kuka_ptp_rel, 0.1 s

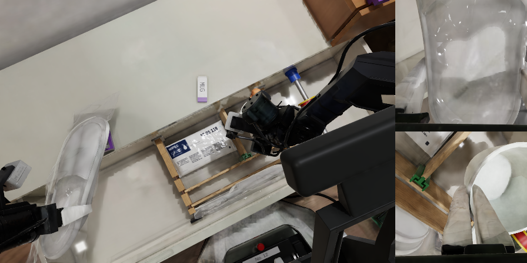R joints 38 127 -66 -17 -23 -29, 332 -80 -44, 26 6 -96, 77 -61 17, 6. L joints 30 93 -76 55 -44 44, 309 355 169, -3 -48 -88, -20 -85 48, 86. Camera 251 119 762, 17 -7 -98, -40 -92 0

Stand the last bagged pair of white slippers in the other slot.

R: GRIP(0.0)
L: PTP_REL {A1 -1.29, A2 -0.07, A3 -0.22, A4 2.04, A5 -0.06, A6 0.07}
L: GRIP(46.3)
